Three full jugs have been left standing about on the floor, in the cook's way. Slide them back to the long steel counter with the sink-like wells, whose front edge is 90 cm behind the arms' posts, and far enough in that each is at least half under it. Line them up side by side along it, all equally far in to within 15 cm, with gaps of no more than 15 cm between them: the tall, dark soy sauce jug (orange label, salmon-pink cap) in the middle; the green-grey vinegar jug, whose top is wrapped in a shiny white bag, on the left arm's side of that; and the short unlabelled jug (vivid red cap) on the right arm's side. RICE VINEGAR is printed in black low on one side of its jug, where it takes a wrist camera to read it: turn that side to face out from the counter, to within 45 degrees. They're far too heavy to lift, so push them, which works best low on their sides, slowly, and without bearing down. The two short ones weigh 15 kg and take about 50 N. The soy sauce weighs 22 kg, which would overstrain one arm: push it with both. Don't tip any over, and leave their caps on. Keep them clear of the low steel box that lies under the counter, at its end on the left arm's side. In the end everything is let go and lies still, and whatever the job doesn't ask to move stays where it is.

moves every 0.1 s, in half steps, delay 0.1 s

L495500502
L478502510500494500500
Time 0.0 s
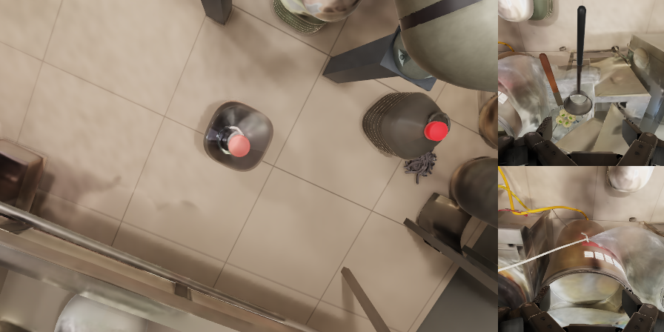C604 R674608355520588543408501540088 L513606433522588542410501545087

L454504519498486501500
L428506526497476503500
L403508528495470504500
L379510528495464504500
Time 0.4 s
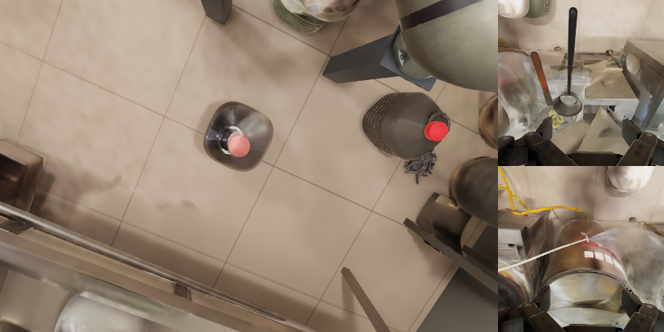C604 R674608355520588543408501540088 L504607436517589543406501535087

L356512526495458504500
L338512516495454504500
L320514505494450505500
L306516489493448503500
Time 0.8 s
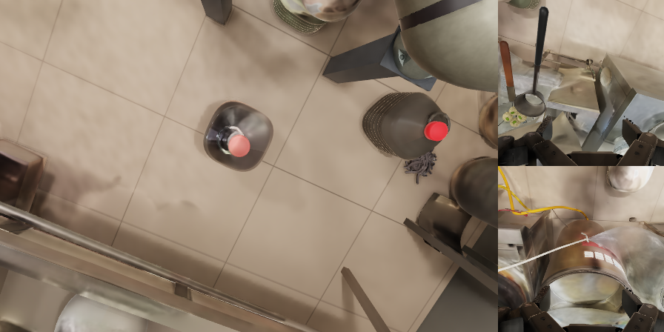C604 R674608355520588543408501540088 L472609440501590543400498505087

L300516470490444502500
L297516449492442501500
L298518427492442501500
L301520405491442500500
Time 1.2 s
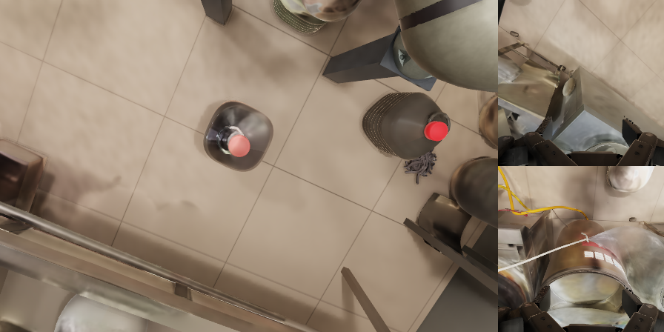C604 R674608355520588543408501540088 L435613432485593535405496469087

L311520388490442498500
L326518372490442498500
L343518360490444498500
L363516351492448497500
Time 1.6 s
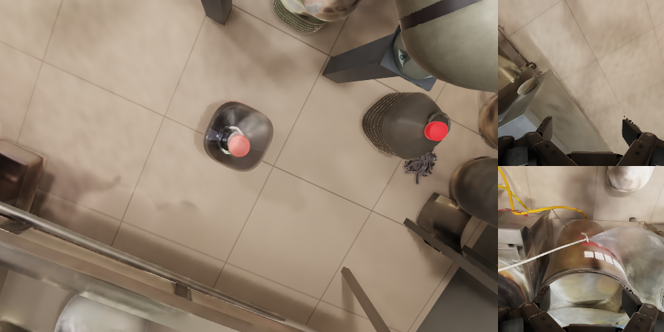C604 R674608355520588543408501540088 L406616413477594523420495440087

L382516351494452496500
L404514355494456496500
L424514365494460496500
L441510380497466497500
